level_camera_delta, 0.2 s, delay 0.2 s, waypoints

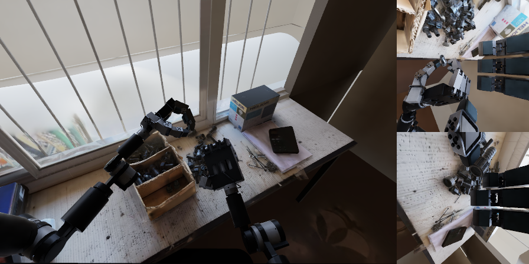R 82 642 448, 32 87 38, -35 48 -81, 12, tips -111 -70 127, -103 -103 121, -64 -102 118, -43 -121 112. L -30 491 500, 76 44 -49, 40 28 87, 32, tips -113 68 129, -101 104 130, -79 124 128, -55 142 121. Base. Camera 779, 0 71 71, 100 0 0

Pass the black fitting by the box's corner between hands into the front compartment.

R500480506508507502499t500500500i500500500m500499500r500499500 L510506514482495490499t500501500i500500500m500500500r500500500 B500500499
